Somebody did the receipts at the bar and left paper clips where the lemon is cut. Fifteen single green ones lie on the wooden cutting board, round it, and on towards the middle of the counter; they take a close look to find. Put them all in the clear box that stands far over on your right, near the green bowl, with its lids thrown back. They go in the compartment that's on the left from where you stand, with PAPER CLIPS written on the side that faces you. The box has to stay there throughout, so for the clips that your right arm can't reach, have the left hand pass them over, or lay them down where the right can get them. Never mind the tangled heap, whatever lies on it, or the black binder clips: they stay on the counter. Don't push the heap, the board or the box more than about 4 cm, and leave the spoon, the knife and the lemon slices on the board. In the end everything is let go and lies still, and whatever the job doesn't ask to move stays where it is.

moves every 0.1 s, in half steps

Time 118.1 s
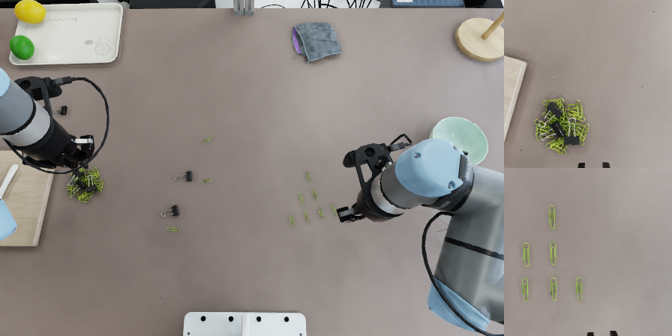C570 R558681286500600500596500526018 L406663309500600500596500526018

R452538508 L358494494
R470532505 L394494494
R482522503 L432496497
R490514500 L460498498
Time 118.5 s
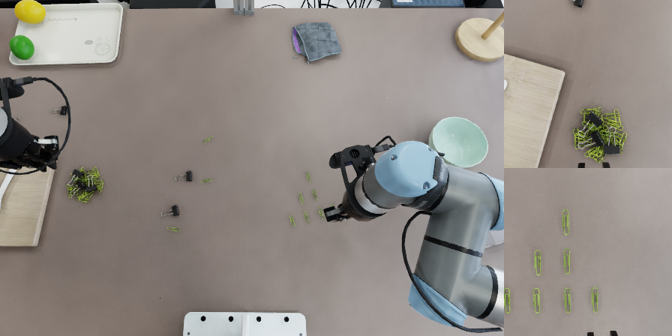C570 R554684287500600500597500526018 L392663308500600500596500526018

R496508500 L478498499
R498506500 L490500498
L494500498
hold
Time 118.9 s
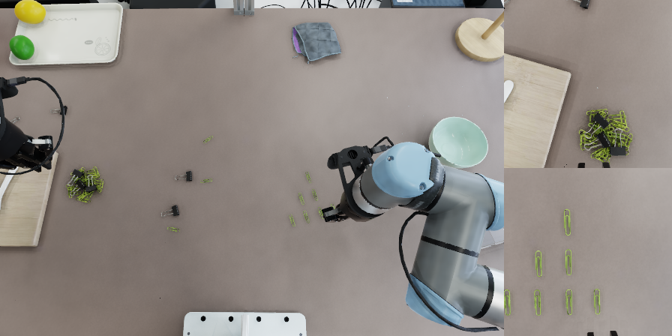C570 R553685287500600500597500526018 L390663308500600500596500526018

hold
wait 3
R498512508
R495524516
R491540524
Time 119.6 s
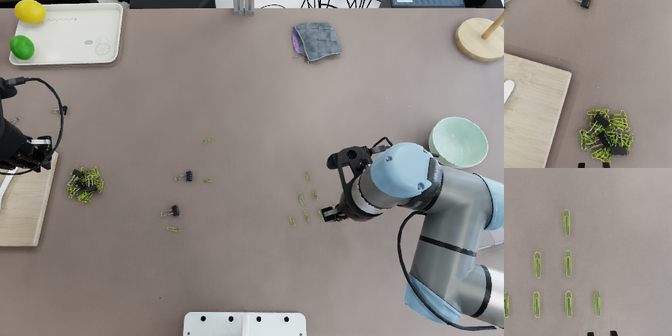C570 R553687287500600500597500526018 L390663308500600500596500526018

R489548532
R491548528
R493544524
R495534516
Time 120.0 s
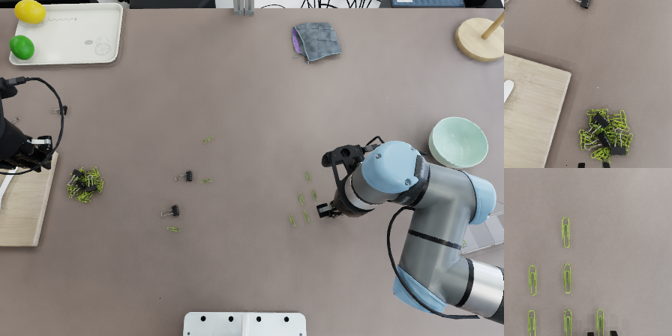C570 R552692290500600500597500526018 L390662308500600500596500526018

R496524510
R498516506
R498510504
R500506502
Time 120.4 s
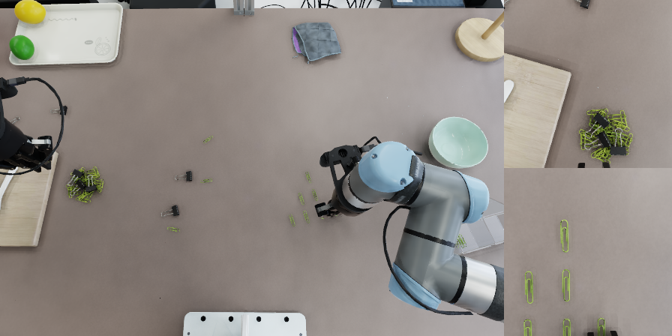C570 R552695291500600500597500526018 L390663308500600500596500526018

hold
hold
hold
hold
R500500500500500500489
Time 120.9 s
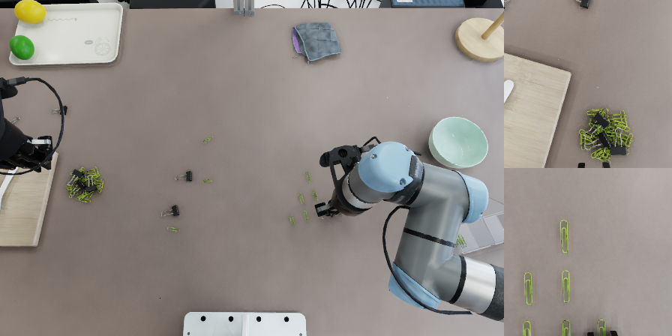C570 R552695291500600500597500526018 L390663308500600500596500526018

R500500500500500500489
R500500500500500500489
hold
R500484500
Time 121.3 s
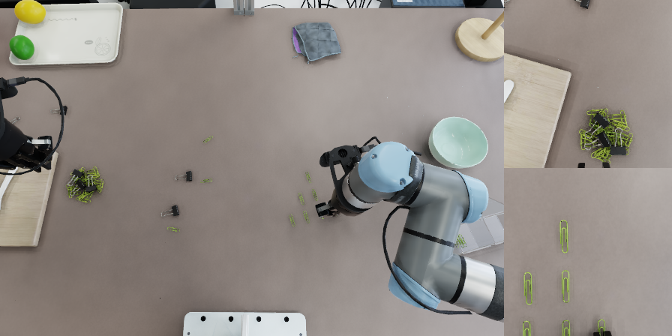C570 R552695291500600500597500526007 L390663308500600500596500526018

R500468500
R514432495
R528398493
R575388481
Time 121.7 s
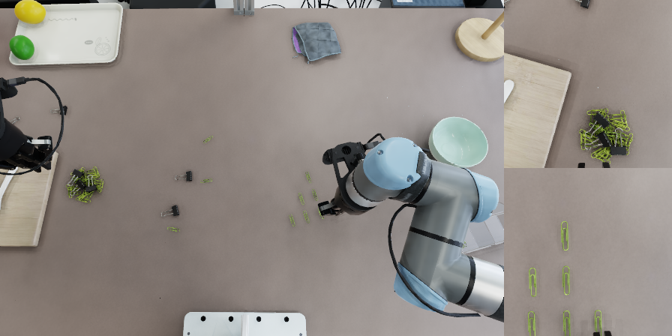C570 R553689291500600500597500526007 L390663308500600500596500526018

R617386469
R658406458
R684424450
R700442446
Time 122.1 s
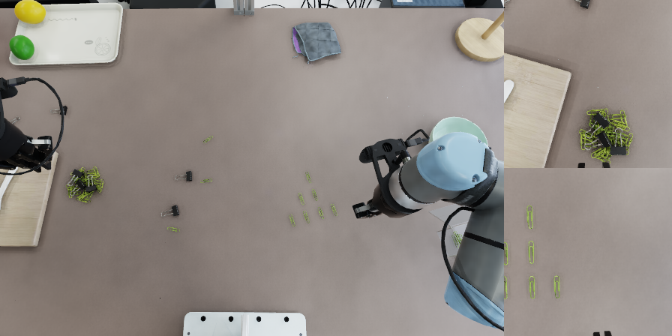C570 R570677286501600500597499526007 L390663308500600500596500526018

R708452444
R712458441
R714462441
R710470441
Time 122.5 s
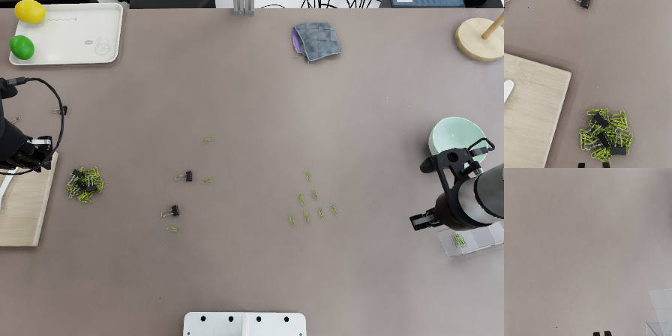C570 R595673280501600500597499526007 L390663308500600500596500526018

R706478442
R674512451
R644544458
R599578472
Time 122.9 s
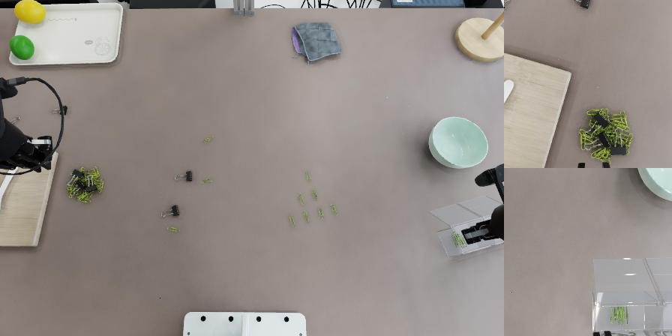C570 R617673274500600500597500526007 L390663308500600500596500526018

R563602481
R536596489
R520584493
R508556498
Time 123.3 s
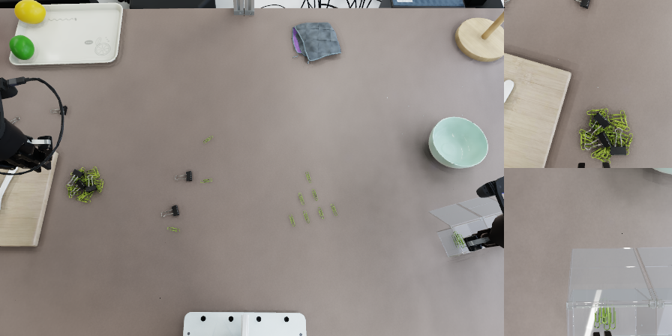C570 R623685272500600500597500526007 L390663308500600500596500526018

R504534498
R500518500
R500508500
R500504500
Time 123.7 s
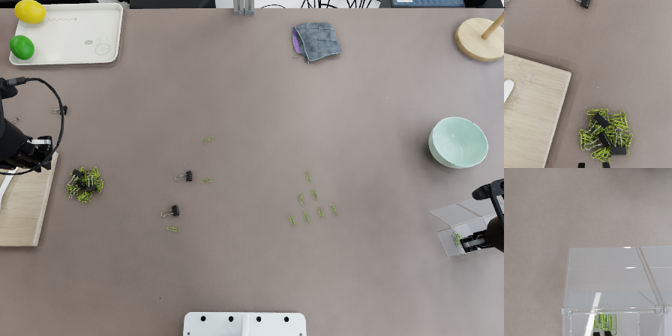C570 R623688272500600500597500526007 L390663308500600500596500526018

hold
hold
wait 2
R498498500500500500511
R500496500500500500511
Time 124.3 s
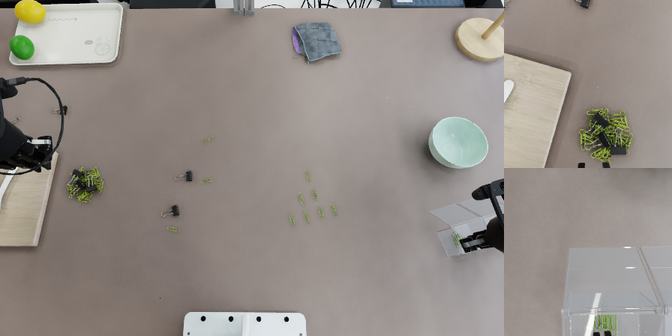C570 R623688272500600500597500526007 L390663308500600500596500526018

R500482500500500500511
R500466500500500500511
R496428500
R496396500
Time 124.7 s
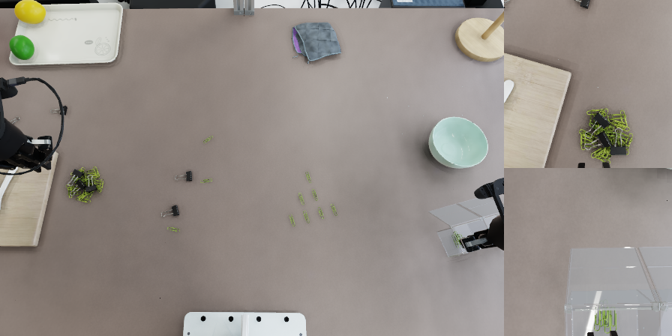C570 R623686272500600500597500526018 L390663308500600500596500526018

R460394508
R424400513
R375434523
R333466531
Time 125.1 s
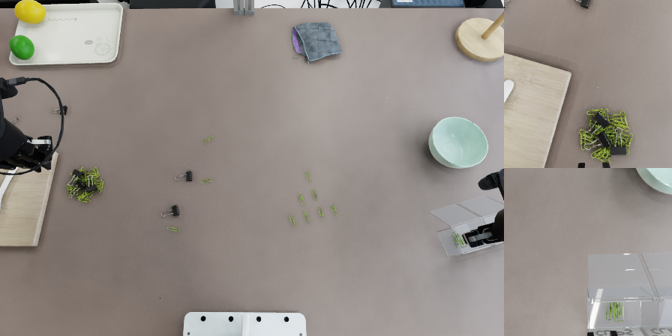C570 R615673274500600500597499526018 L390663308500600500596500526018

R303492536
R287510537
R277520537500498502500
R275526537
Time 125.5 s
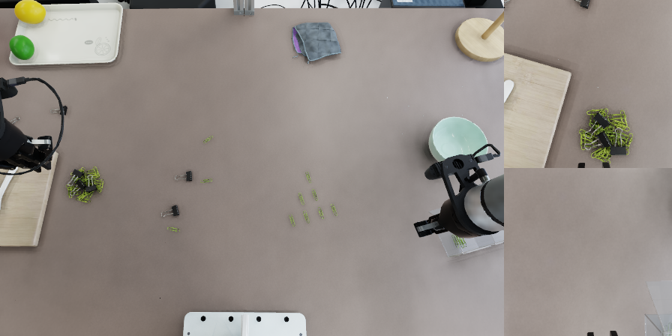C570 R590674278500600500597500526018 L390663308500600500596500526018

R277534537
R279538537
R305546532
R329552529
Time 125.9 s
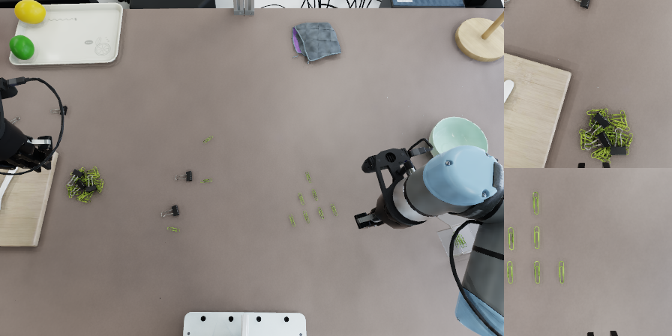C570 R564678283499600500596501527018 L390663308500600500596500526018

R377552521
R414550513
R450536508
R474524503
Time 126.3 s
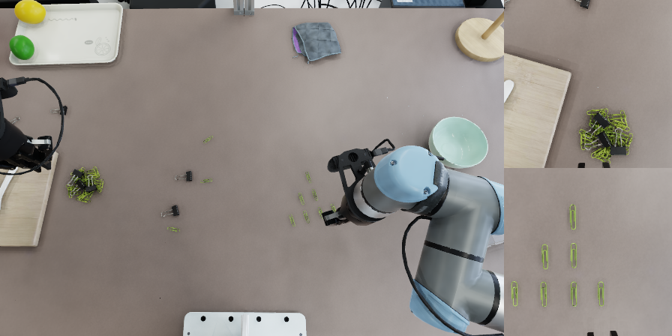C570 R552684285500600500596500527018 L390663308500600500596500526018

R486514501
R494508500
hold
hold
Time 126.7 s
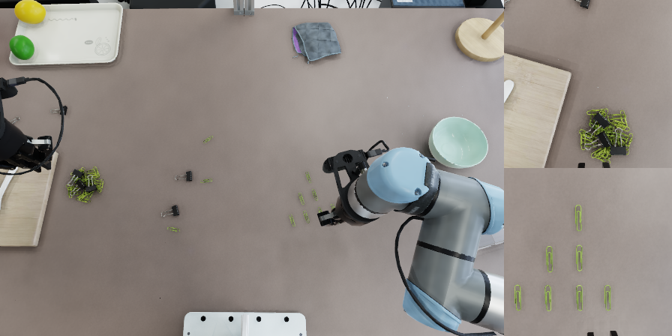C570 R551685285500600500596500527018 L390663308500600500596500526018

hold
R504498500
R504498500
R502498500
hold
R500496500
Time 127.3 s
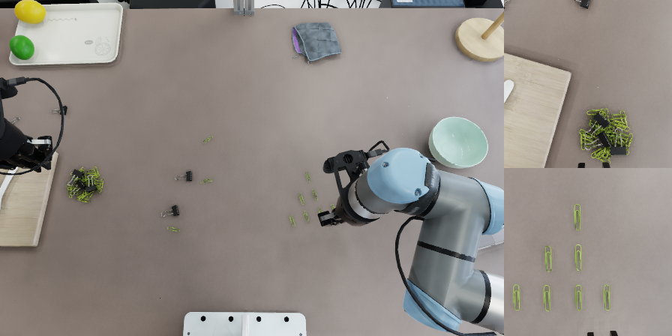C570 R551686285500600500596500527018 L390663308500600500596500526018

hold
hold
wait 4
R500514512
R503526524
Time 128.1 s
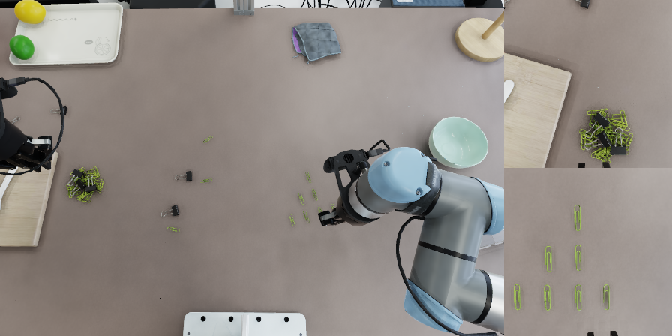C570 R551685285500600500596500527018 L390663308500600500596500526018

R503542536
R504552544
R504550538
R503546530500502500500
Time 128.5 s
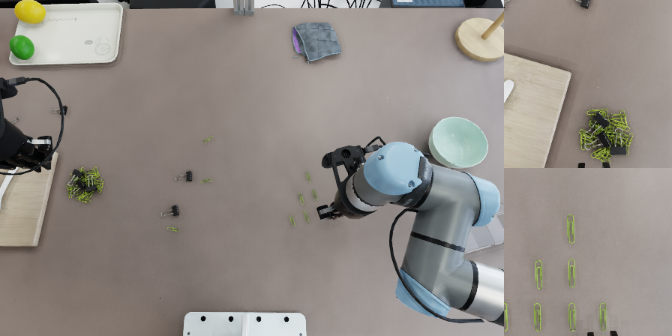C570 R551691289500600500596500527018 L390663308500600500596500526018

R503536520
R500526512
R500518506
R500512504
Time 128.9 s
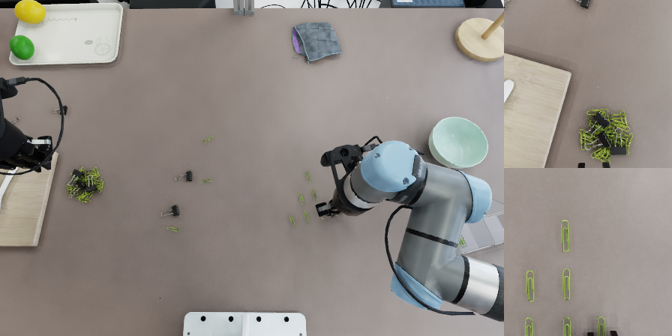C570 R552694291500600500597500526018 L390663308500600500596500526018

R500508502
R500506500
R500504500
hold
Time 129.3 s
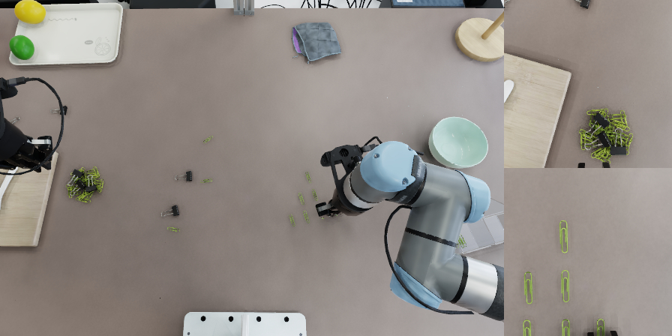C570 R552695291500600500597500526018 L390663308500600500596500526018

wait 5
R498502498
hold
hold
R500502500
hold
R500502502
R500502502
R500502500
R500502500
hold
R502504500
R502504500
R502504500
R504506500
R500500500
hold
hold
R500490500
R500490500
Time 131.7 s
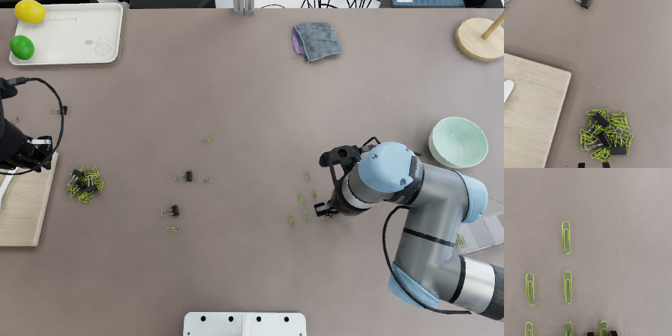C570 R551695291499600500597501526018 L390663308500600500596500526018

R502488500
R500484500
R500486500
R500490500
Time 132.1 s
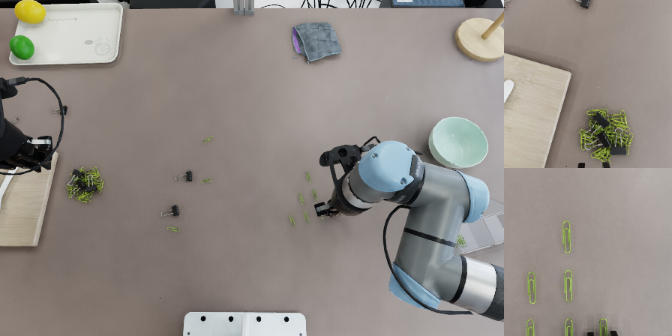C570 R551694291500600500597500526018 L390663308500600500596500526018

R500492500
R500494502
R500496502
R500496502
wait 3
